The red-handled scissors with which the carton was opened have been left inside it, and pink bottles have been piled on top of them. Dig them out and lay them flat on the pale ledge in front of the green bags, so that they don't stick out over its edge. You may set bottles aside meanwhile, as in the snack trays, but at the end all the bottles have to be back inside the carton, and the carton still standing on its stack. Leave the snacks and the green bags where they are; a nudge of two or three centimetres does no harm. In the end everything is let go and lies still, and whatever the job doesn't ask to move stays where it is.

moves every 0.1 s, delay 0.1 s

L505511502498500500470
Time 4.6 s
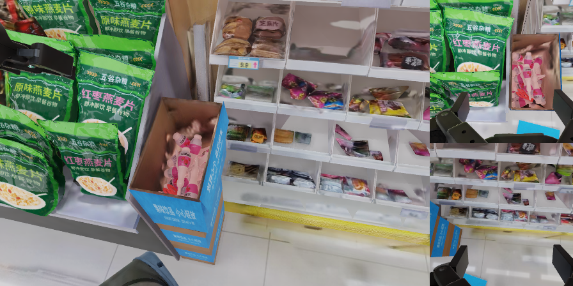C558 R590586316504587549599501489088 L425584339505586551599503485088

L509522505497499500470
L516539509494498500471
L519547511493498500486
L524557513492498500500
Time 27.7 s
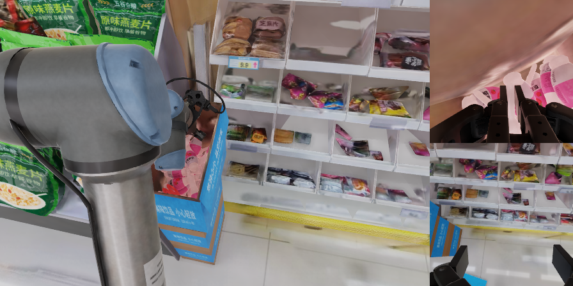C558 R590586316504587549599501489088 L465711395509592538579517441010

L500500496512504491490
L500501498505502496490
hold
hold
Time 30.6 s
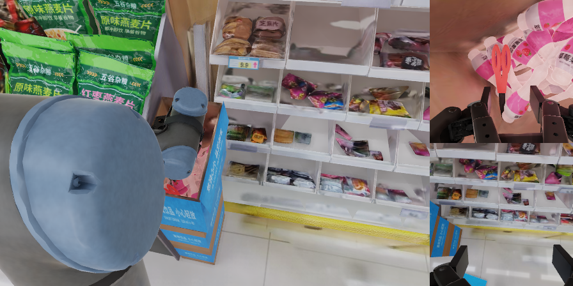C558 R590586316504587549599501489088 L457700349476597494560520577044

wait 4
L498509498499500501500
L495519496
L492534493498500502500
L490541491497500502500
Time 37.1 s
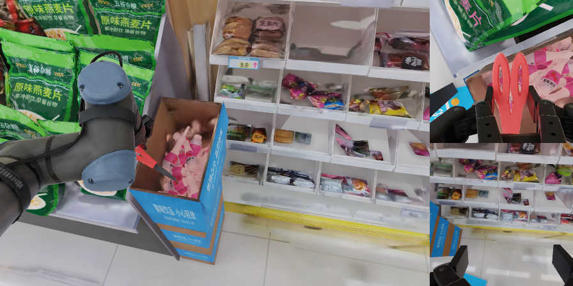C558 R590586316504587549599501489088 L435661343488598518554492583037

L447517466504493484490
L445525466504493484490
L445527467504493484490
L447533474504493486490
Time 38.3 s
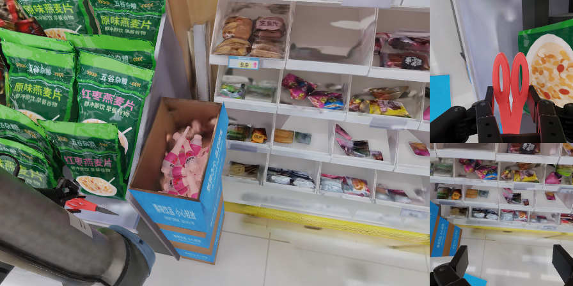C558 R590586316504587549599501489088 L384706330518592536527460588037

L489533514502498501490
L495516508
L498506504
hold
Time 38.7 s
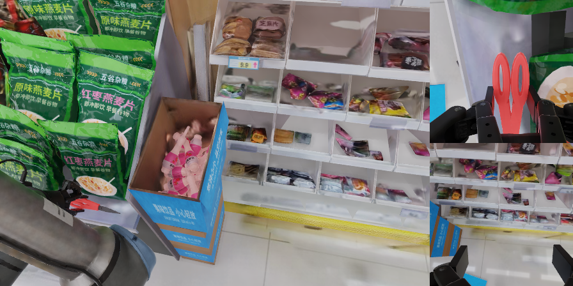C558 R590586316504587549599501489088 L381714333517591538526459588037

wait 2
L500504500
L499508500
L500511500
L499511500
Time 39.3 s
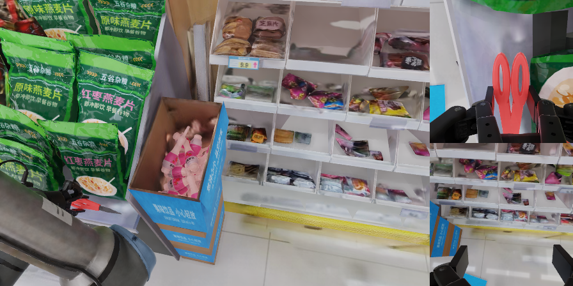C558 R590586316504587549599501489088 L381716333517591538526459587037

L500511499
L500511499
L500510499
L500509500
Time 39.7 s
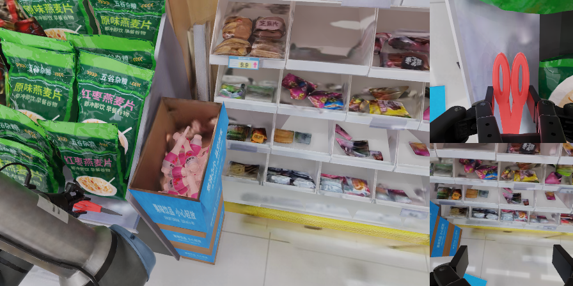C558 R590586316504587549599501489088 L381720333517591538526459587037

L500507500
L500506500
L500504500
L500503500
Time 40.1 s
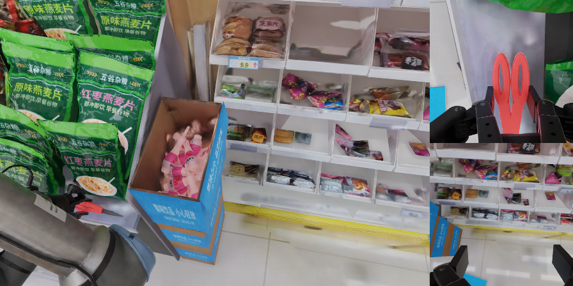C558 R590586316504587549599501489088 L381722333517591538526459587037

hold
hold
hold
hold
L500500500500500500514
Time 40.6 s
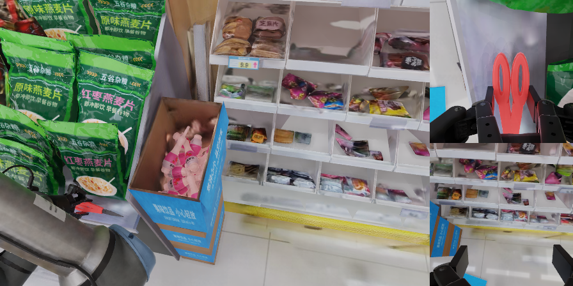C558 R590586316504587549599501489088 L381722333517591538526459587037

L500499500500500500510
L500499500500500500510
L500499500500500500506
L499493497
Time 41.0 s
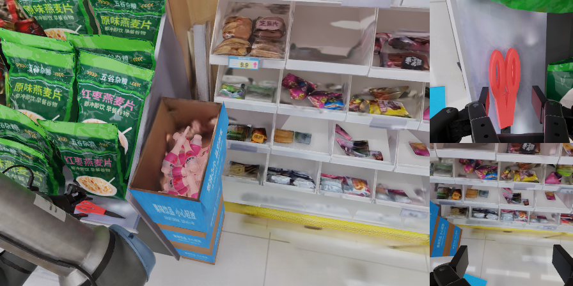C558 R590586316504587549599501489088 L381722333517591538526459588047

L498486494
L496474489
L496467486
L496456482
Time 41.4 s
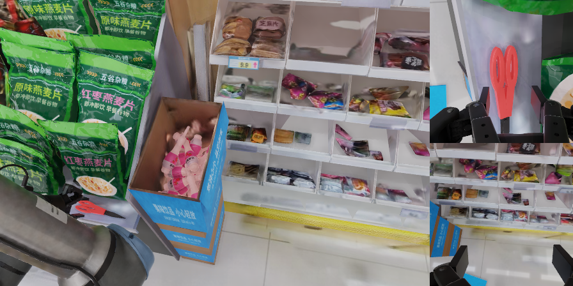C558 R590586316504587549599501489088 L380716331517591538526459588047

L498450480
L500449480
L502452481
L503461484
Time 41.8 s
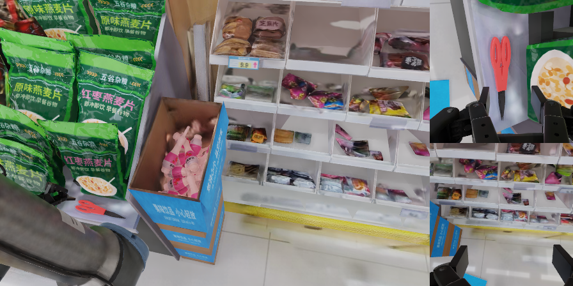C558 R590586316504587549599501489088 L380698324517591538526459587047

L503467486
L501482492
L499492496
hold
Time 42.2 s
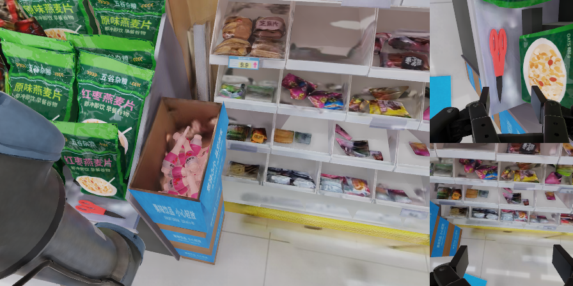C558 R590586316504587549599501489088 L381688320517591538526459587047

hold
hold
hold
hold
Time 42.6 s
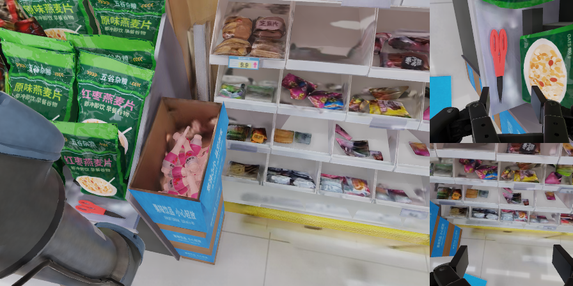C558 R590586316504587549599501489088 L381688320517591538526459587047

hold
hold
hold
hold
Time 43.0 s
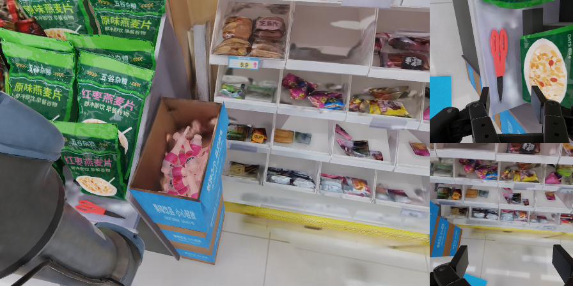C558 R590586316504587549599501489088 L381688320517591538526459587047

hold
hold
hold
hold
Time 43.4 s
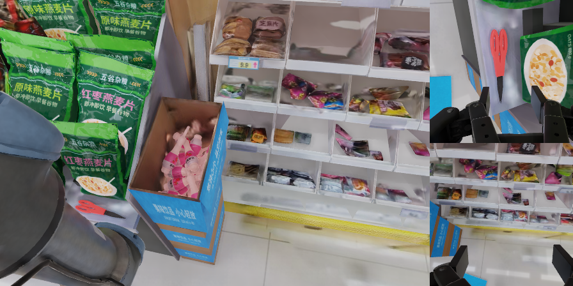C558 R590586316504587549599501489088 L381688320517591538526459587047

done
